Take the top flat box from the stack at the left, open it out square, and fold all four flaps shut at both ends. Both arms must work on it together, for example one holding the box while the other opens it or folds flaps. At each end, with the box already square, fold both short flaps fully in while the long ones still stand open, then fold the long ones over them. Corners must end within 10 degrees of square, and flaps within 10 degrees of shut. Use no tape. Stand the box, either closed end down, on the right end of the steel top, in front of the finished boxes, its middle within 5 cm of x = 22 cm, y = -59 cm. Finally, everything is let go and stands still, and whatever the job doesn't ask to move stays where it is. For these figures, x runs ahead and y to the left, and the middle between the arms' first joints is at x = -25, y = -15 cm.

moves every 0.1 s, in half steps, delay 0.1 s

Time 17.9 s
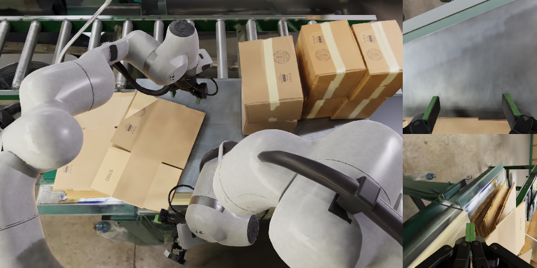C564 R467746299426564520440423522000e545595276 L489742403498600501596502471090e424634311

R501498508 L513504463e456518500
R506498522 L499490452e437502494
R509498527 L495490448
R509500529 L491492451495500494500
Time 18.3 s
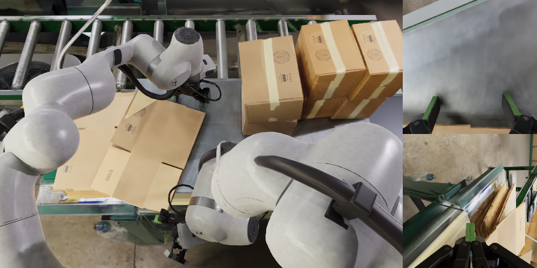C564 R467745300426564519439423521000e544595275 L490744401498600502596502471090e421638312

R504500522 L494490458
R502502518 L499490466e467492493
R501502514 L501490472e475494494
R501502514 L503490472
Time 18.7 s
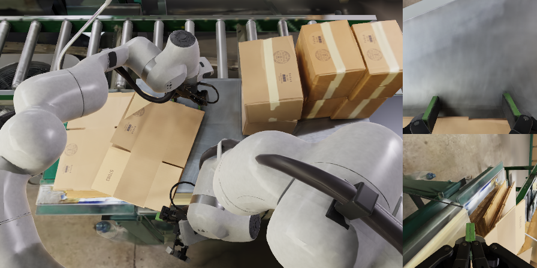C564 R468745301426564519439423521000e544595275 L489744399499600502596501472090e417638312

R501502514 L503482472
R501502514 L503474470
R501502514 L501454466
R502502516 L498436462e462474486
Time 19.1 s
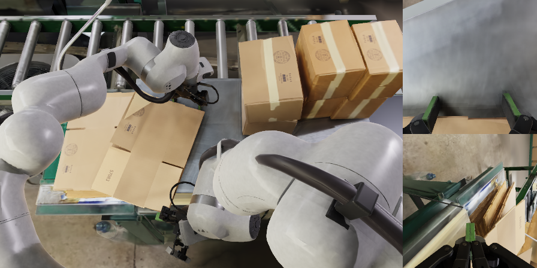C564 R468745301425564519439423521000e544595275 L490743399500600502596500472090e415638311

R501502512 L492414455e452460480
R499502508e494502497 L489400447
R499504506e491502495 L489418447
R498504504 L484422433496502504500
